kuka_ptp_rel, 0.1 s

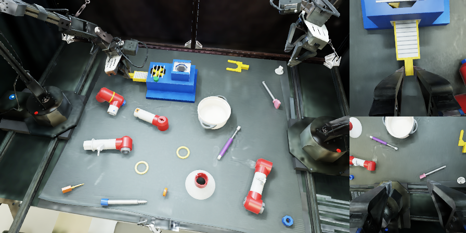R joints -62 -29 23 23 93 -55, 142 -298 276, -14 33 -93, 99 -4 -17, 63. L joints 54 -2 49 -34 32 80, 214 241 38, 1 -41 -91, -100 -3 0, 13. Camera -426 -59 777, 53 9 -84, 15 -99 -2

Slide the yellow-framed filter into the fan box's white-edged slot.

L: PTP_REL {A1 -0.74, A2 0.49, A3 -0.62, A4 0.23, A5 -0.18, A6 -0.90}
L: GRIP(0.0)
